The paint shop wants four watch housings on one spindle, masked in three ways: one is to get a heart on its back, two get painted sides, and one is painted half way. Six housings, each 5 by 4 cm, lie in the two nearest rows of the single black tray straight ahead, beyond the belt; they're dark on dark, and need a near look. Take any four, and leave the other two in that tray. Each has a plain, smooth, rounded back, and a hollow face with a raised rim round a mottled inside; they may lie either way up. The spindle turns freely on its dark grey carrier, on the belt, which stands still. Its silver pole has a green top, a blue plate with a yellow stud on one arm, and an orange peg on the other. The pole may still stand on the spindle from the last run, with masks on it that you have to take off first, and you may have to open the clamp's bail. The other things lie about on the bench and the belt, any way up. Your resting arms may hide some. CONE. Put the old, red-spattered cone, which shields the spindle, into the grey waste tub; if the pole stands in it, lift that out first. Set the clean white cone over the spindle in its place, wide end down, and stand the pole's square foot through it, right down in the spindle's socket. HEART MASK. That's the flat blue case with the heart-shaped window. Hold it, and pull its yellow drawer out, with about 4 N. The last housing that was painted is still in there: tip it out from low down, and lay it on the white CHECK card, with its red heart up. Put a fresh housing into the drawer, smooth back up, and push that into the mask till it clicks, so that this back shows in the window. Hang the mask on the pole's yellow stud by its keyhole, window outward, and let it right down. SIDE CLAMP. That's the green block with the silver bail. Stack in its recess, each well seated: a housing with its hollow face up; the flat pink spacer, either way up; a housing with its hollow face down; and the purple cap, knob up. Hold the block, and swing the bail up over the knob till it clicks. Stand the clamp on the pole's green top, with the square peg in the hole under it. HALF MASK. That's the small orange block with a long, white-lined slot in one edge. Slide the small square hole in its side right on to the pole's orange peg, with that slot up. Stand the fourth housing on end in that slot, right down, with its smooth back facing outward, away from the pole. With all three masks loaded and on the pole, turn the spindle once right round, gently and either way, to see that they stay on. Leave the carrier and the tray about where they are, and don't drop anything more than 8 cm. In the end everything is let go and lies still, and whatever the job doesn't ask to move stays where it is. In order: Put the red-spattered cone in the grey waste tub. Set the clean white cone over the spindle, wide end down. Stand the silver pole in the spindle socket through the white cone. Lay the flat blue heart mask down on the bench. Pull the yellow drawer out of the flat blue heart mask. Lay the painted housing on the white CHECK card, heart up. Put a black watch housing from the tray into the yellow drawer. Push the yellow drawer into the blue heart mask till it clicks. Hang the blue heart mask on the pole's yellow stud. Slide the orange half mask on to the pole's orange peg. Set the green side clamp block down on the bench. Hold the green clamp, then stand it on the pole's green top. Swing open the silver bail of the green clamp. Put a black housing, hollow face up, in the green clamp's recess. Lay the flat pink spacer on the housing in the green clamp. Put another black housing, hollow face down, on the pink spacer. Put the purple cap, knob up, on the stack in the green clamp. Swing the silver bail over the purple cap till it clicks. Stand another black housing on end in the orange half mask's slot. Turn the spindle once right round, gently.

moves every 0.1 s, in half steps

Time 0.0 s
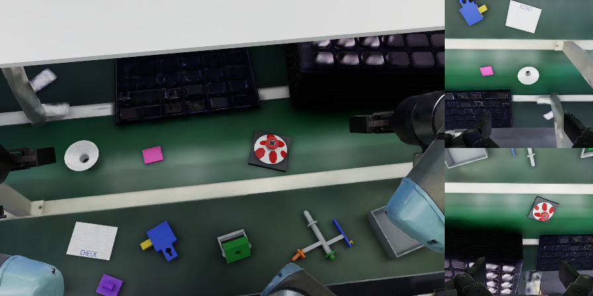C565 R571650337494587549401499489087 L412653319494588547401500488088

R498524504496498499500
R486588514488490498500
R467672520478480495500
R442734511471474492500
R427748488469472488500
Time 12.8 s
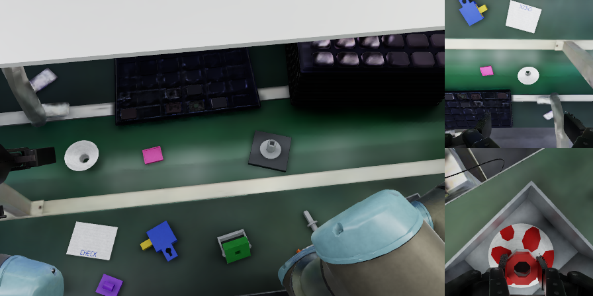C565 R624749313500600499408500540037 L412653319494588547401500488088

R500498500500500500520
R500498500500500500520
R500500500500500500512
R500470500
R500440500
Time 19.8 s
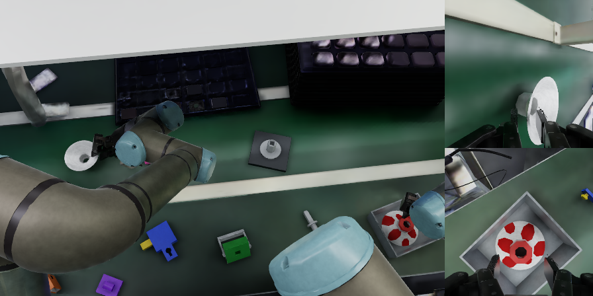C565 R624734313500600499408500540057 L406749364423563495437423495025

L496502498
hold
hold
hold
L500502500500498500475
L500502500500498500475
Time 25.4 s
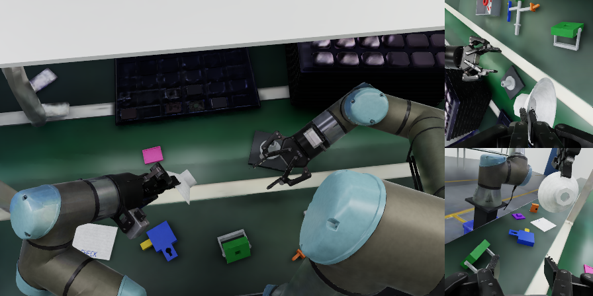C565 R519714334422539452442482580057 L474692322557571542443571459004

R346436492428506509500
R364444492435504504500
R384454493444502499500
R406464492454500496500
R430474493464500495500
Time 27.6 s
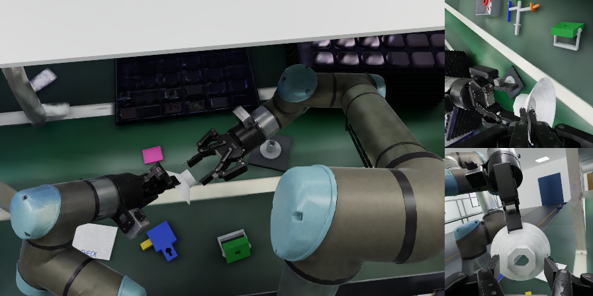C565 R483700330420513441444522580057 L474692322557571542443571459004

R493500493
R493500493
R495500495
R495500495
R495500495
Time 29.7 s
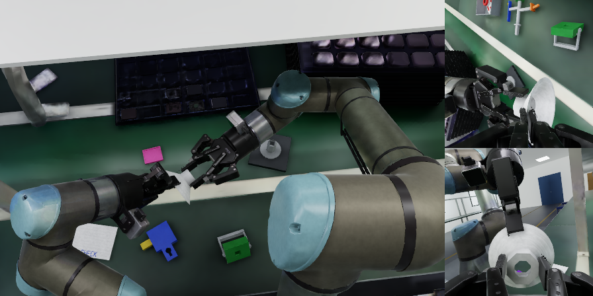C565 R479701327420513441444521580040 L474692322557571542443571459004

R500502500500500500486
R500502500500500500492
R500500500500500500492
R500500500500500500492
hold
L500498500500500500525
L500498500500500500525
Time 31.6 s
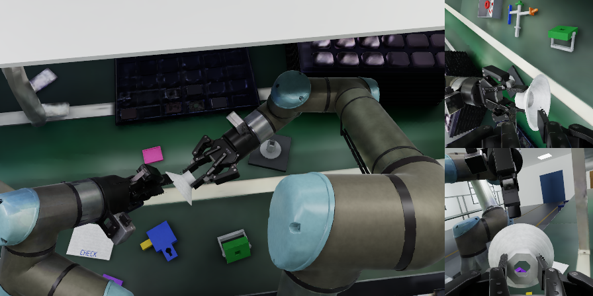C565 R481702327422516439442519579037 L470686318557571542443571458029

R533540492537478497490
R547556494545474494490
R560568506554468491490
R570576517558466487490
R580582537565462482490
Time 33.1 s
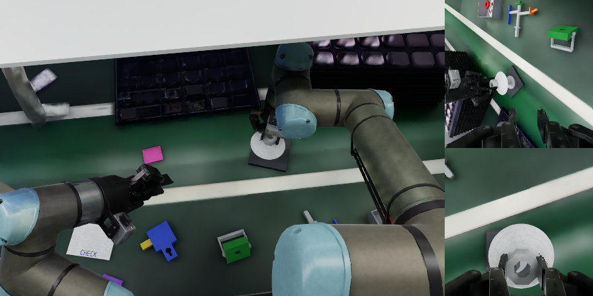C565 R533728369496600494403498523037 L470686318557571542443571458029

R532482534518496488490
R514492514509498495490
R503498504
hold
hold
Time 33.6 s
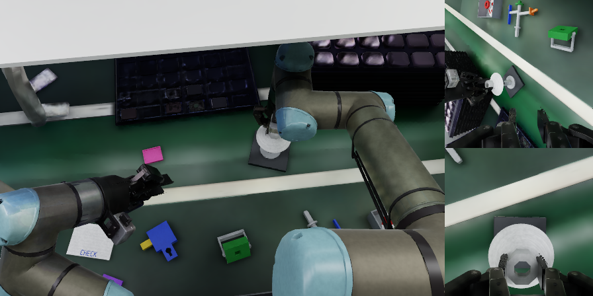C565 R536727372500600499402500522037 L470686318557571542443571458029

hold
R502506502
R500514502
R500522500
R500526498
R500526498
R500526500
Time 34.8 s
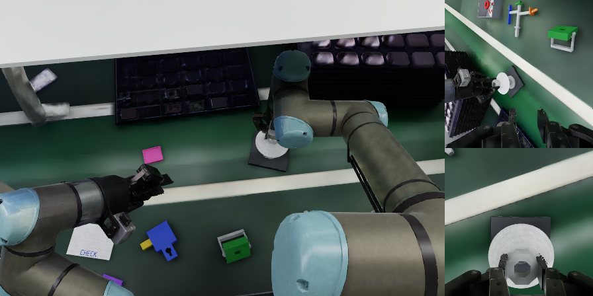C565 R536736372500600499402500522037 L470686318557571542443571458029

R500518500
R500518500
R500524500
R500522498
R500520498
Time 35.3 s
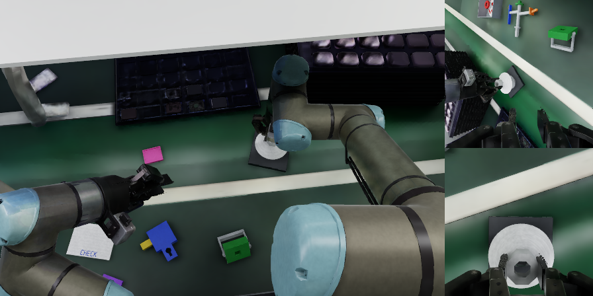C565 R536740372500600499402500522037 L470686318557571542443571458029

R500518498
R500516500
R500514498
R500512498
R500512498
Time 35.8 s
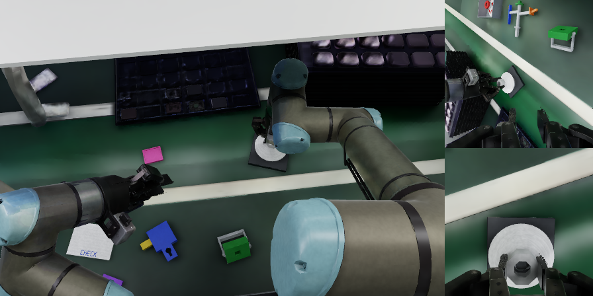C565 R536742372500600499402500522037 L470686318557571542443571458029

R500512500
R500512500
R500510498
R500510498
R500508498
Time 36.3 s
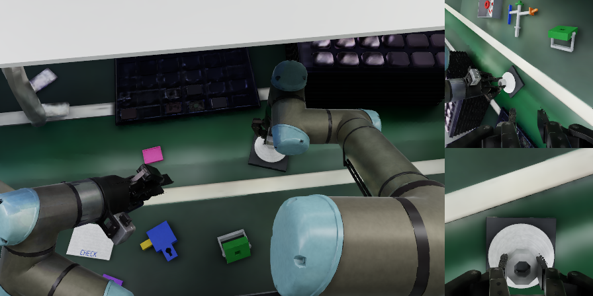C565 R536744372500600499402500522037 L470686318557571542443571458029

R500508500
R500508498498500500490
R500510498
R500510498
R500508500
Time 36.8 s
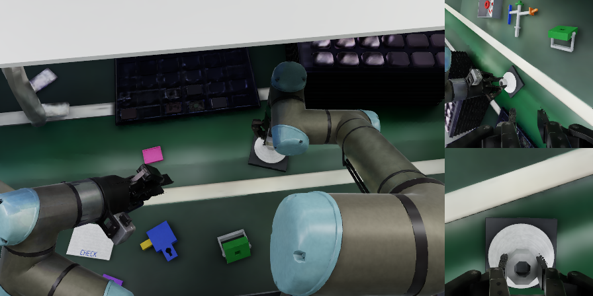C565 R536745372500600499402500522037 L470686318557571542443571458029

R500508500
R500508500
R500508500
R500506498
R500506498
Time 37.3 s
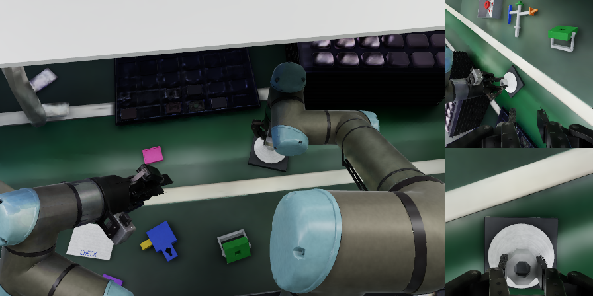C565 R536746372500600499402500522037 L470686318557571542443571458029

R500504498
hold
hold
R500502498498500500520
R500502500498500500520
R500500500500500500520
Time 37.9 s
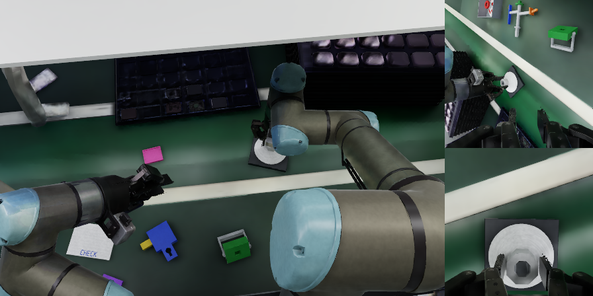C565 R536747372500600498402500522051 L470686318557571542443571458029

R500500502500500500512
R500470500
R500438502
R500414502
R499416504
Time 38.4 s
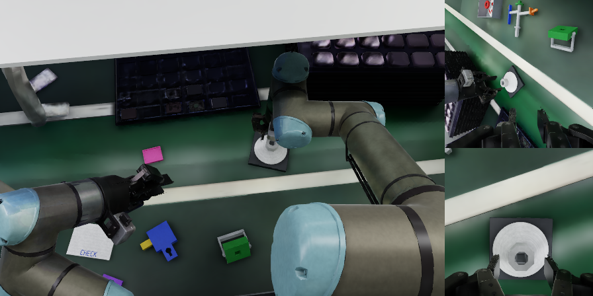C565 R536737372500600497402500522057 L470686318557571542443571458029

R500446502
R500476502
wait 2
R504498497502498500500
R516496484502494500500
R535494466502488502500
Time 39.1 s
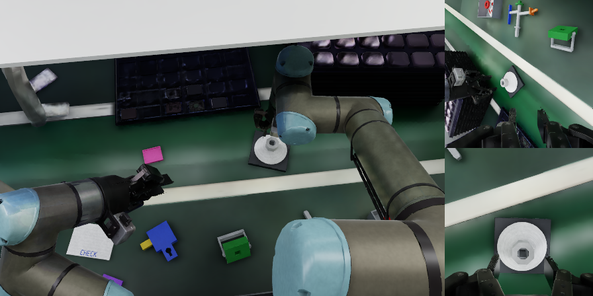C565 R538732371500600498402500519057 L470686318557571542443571458029

R551492448502484502500
R563492432502480502500
R569496416504476502500
R571502402504470502500
R569508392504468502500
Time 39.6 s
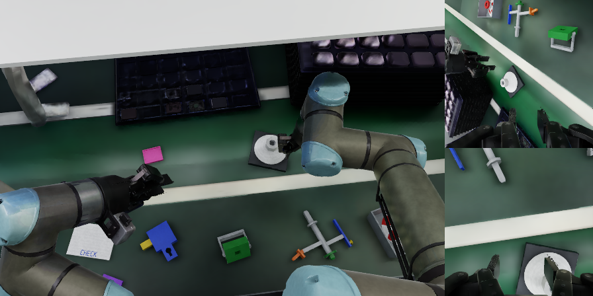C565 R552731353498600500400498501057 L470686318557571542443571458029

R561514385504466501500
R554522382506466501500
R544528383506466501500
R533534389506468501500
R524538396504470499500
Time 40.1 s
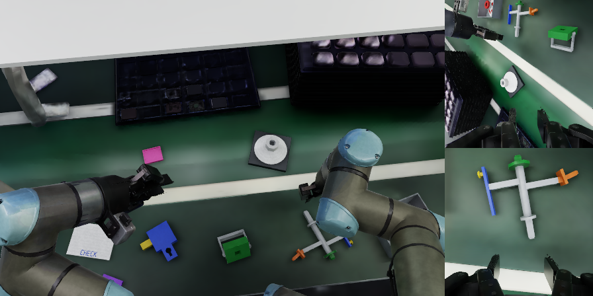C565 R563737326497600503403498475057 L470686318557571542443571458029

R514542407504472499500
R508540420504476499500
R504536436504480499500
R502528454504484499500
R500520472502490500500
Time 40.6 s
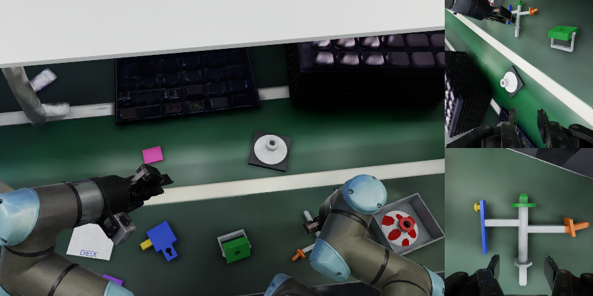C565 R565745311498600506409501459057 L470686318557571542443571458029

R499508490
hold
hold
hold
hold
R500508498500500500475
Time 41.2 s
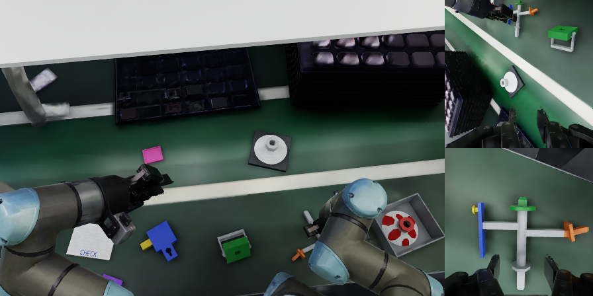C565 R565746310497600506409500458057 L470686318557571542443571458029

R502514496500500500475
R503520492500500500475
R503520494500500500489
R501518496
R501516496
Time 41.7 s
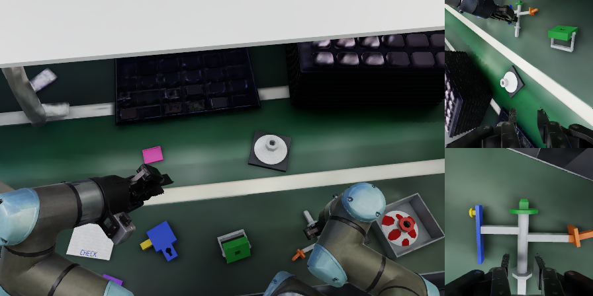C565 R565749309498600506409500458032 L470686318557571542443571458029

R499514496
R498514498
R498514500
R498512500
R498510498
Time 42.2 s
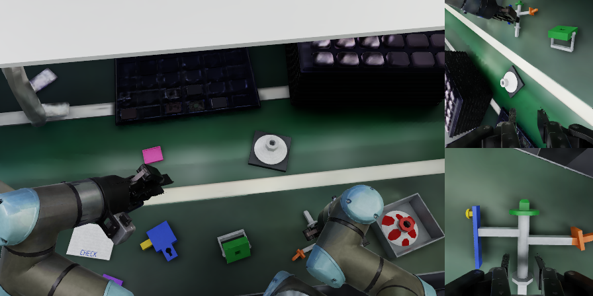C565 R565752309498600506409500458032 L470686318557571542443571458029

R498510498
R498508500
R498508500
R498508500
R500508498
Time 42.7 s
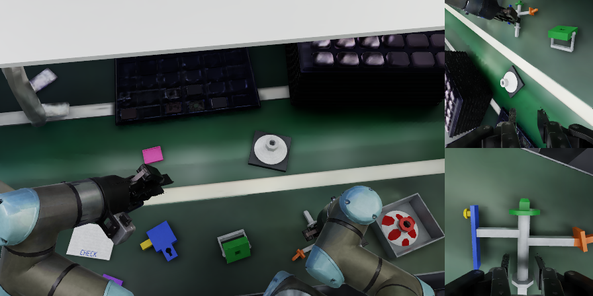C565 R565753309498600506409500458032 L470686318557571542443571458029

R498508498
R498506498
R498506500
R498508500
R498508500
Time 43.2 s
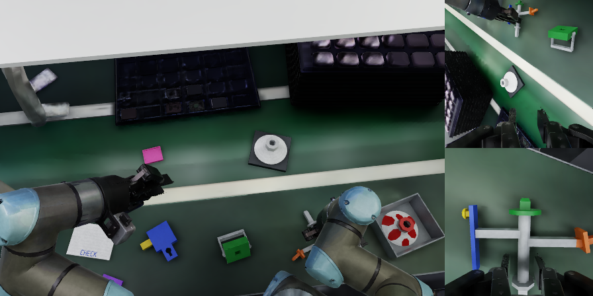C565 R565755309498600506409500458032 L470686318557571542443571458029

R498508498
R498506498
R498506498
R498504498
hold
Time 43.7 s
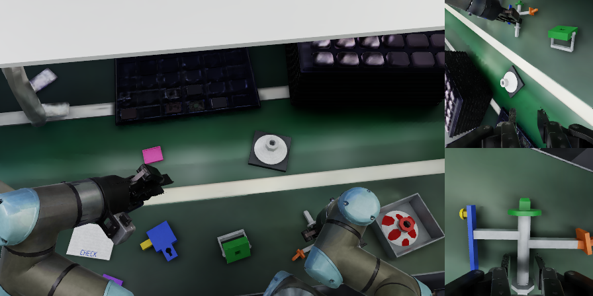C565 R565756309498600506409500458032 L470686318557571542443571458029

hold
hold
R500500500500500502474
R500500500500500500474
R500500500500500500474
R500500502500500500489
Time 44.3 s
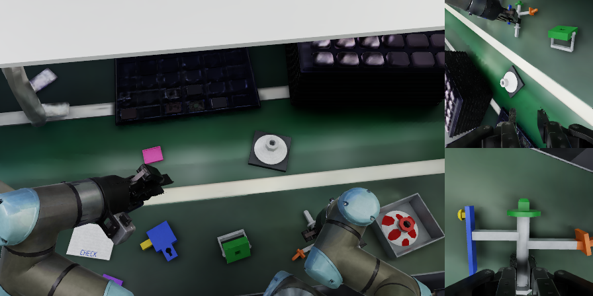C565 R565756309497600506409500458014 L470686318557571542443571458029

R500500500500500500492
R500500500500500500492
R502464500500500500492
R500430500
R502402502
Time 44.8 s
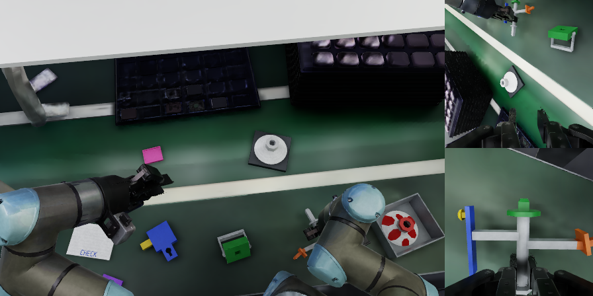C565 R565748309497600506409500458014 L470686318557571542443571458029

R500404502
R500438502
R500472502
hold
hold
R496500501499502504490
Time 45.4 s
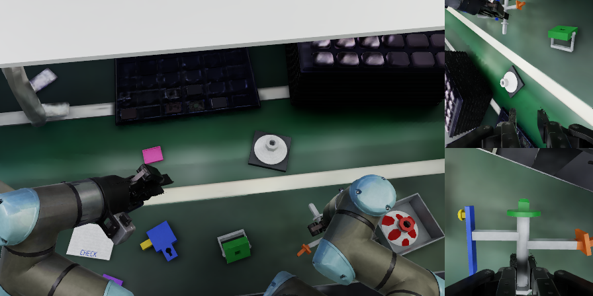C565 R565738309497600506409500458014 L470686318557571542443571458029

R481502508496508512490
R462500515491520525490
R442498525485532538490
R427492533477542550490
R416484542468552558490
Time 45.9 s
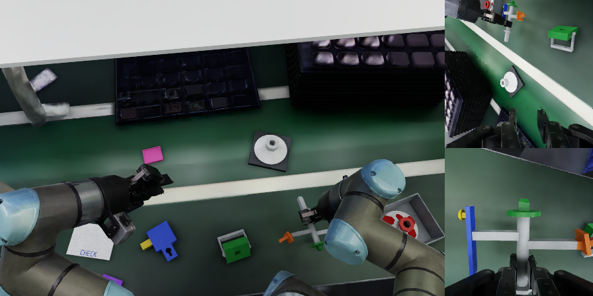C565 R553738314471596498406472479014 L470686318557571542443571458029

R408474553459560565490
R409462567449568568490
R415454582439572569490
R427446595431574568490
R442448607425574567490
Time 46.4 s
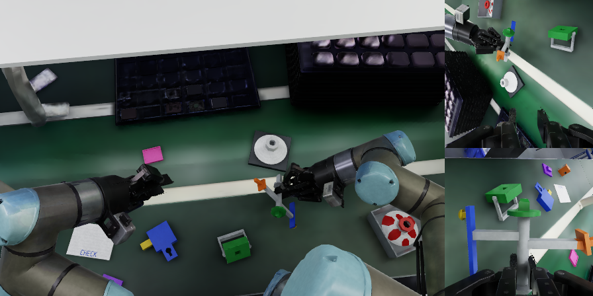C565 R534728331423564492441435548014 L470686318557571542443571458029

R462452622419572564490
R481462631415568562490
R499472633416562556490
R512486627421556550490
R519500615428548543490
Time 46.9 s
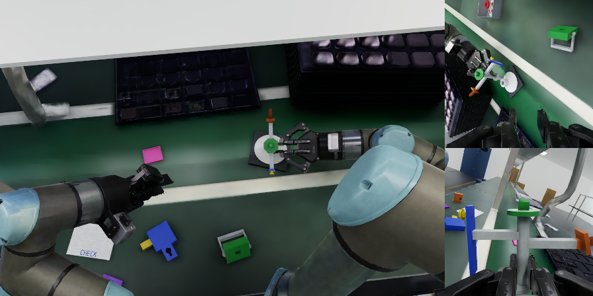C565 R531722360403522510503471596014 L470686318557571542443571458029

R522510598439538536490
R520512575454528526490
R516508546474516517490
R509504521489508507490
R503502506
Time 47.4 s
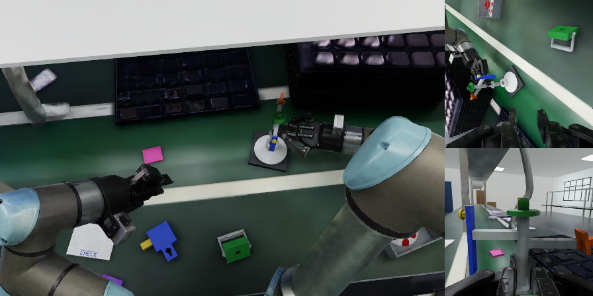C565 R534723372403511522522500598014 L470686318557571542443571458029

hold
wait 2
R502506500
R502514500
R502522500
R500524498
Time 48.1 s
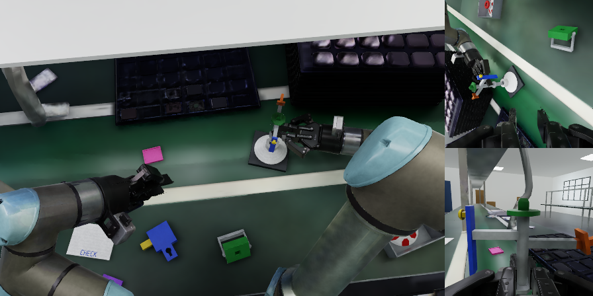C565 R535726373403511522522500598014 L470686318557571542443571458029

R500524498
R500522500498500502490
R502520500
R502512500
R502510500
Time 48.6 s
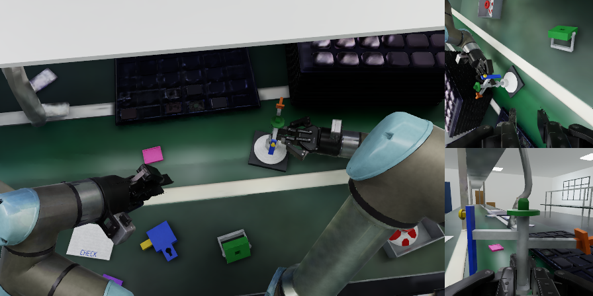C565 R535730373403510522522501598014 L470686318557571542443571458029

R500512498
R500514498
R500514498
R500512500
R500512500
